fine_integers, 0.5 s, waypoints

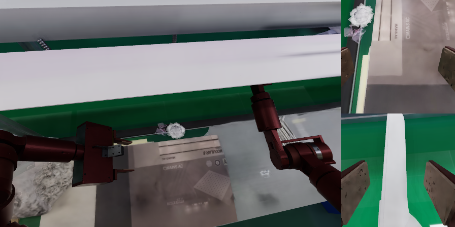R 763 -377 12, 64 -6 -77, -9 -100 0, 48. L 385 56 160, -1 -64 -77, -100 0 1, 74. Base. Head -10 64. Camera 273 -14 655, 42 -15 -89, -17 -98 8
76282,-37651,1218,29216,-1399,10609,4786,38489,5639,16036,18165,-18172,6498,7400,0,0,0,-1758,11159

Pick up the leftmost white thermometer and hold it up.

76323,-37431,310,29178,-1305,10527,0,38493,5656,16011,18172,-18164,6499,7400,-19,-7,-2,-1737,11136
